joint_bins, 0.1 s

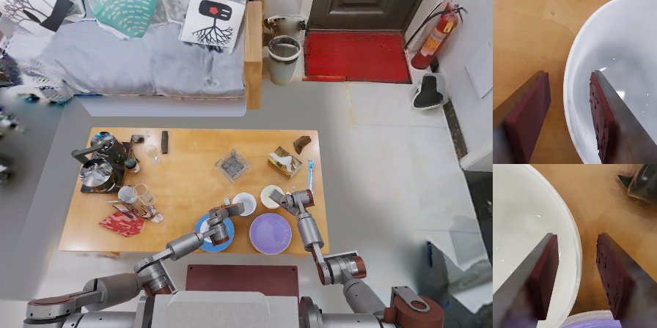R joints 128 -97 -98 -34 -5 54 48, 561 -201 57, 31 0 -95, -56 -81 -19, 25. L joints -105 -106 143 -41 25 37 -81, 544 45 53, 49 -20 -85, 8 -96 28, 25. Camera 42 -49 1547, 44 2 -90, 1 -100 -2

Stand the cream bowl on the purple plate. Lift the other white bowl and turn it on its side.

128 128 128 127 128 129 128 0 128 130 132 126 126 129 126 0
